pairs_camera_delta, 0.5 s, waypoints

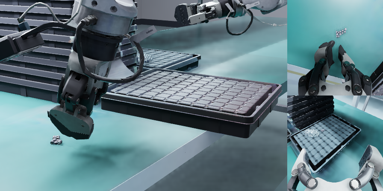R 101 -214 1090, -95 28 -12, -21 -30 93, 121. L -98 45 550, -29 89 34, 24 -28 93, 8. Camera 233, 0 -96 -29

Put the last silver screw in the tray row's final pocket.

L: position x=-19 y=+16 z=+11 rotation rx=+0.1 ry=+0.1 rz=+0.0 grip=-1
